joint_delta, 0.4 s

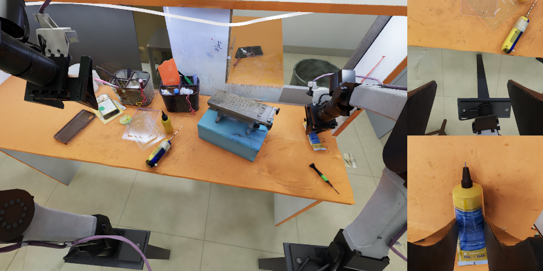R joints -6 118 84 -36 -5 -15, 430 -351 19, 35 6 -93, 16 -99 0, 30. L joints 11 86 111 -88 5 10, 275 355 302, 47 0 -88, 0 -100 0, 87. Camera -21 8 624, 56 8 -83, 8 -100 -4

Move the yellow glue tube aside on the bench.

R503440506502495500489
